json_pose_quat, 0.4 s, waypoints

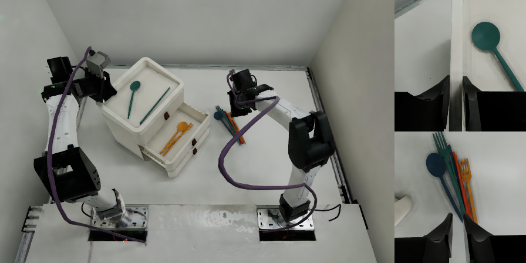R 403 -133 109, 48 13 -87, 17 -98 -5, 12. L 392 333 267, 71 -48 -51, -56 -83 2, 16. Camera -182 37 964, 50 -1 -87, 0 -100 2
{"right": {"position": [0.403, -0.133, 0.109], "rotation": [0.045, -0.964, -0.077, -0.252], "gripper": 0.012}, "left": {"position": [0.392, 0.333, 0.267], "rotation": [0.150, 0.833, -0.249, 0.470], "gripper": 0.016}}

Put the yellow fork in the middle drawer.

{"right": {"position": [0.434, -0.147, 0.038], "rotation": [0.053, -0.940, -0.181, -0.286]}, "left": {"rotation": [0.150, 0.833, -0.250, 0.470], "gripper": 0.000}}
